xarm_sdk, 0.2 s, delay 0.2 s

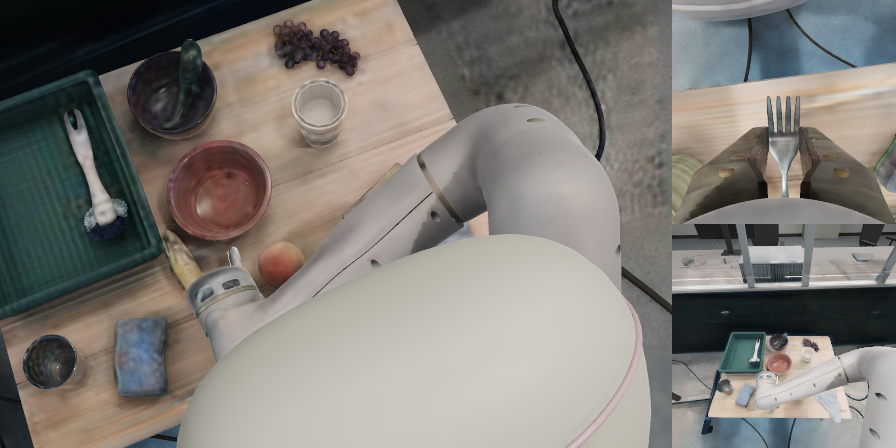R 334 61 70, 2 -1 -100, 15 99 0, 26. Camera 122 33 1277, 27 -12 -96, -41 -91 0
arm.set_servo_cartesian([333.9, 60.6, 70.3, -179.7, 1.0, 171.3])
arm.set_gripper_position(146)

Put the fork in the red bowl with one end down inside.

arm.set_servo_cartesian([333.0, 61.7, 98.0, -180.0, 1.1, 172.2])
arm.set_gripper_position(0)
